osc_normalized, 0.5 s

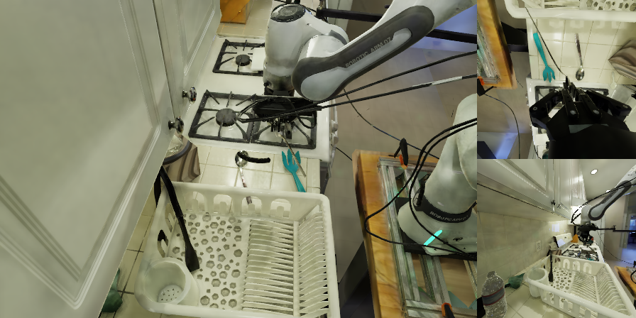R 441 -141 199, -1 -8 -100, 100 6 -1, 11. Camera 447 557 852, 9 -65 -75, -99 -14 0

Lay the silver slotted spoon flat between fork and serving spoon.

[0.025, -0.120, -0.379, 0.049, 0.049, -0.105, 1.00]
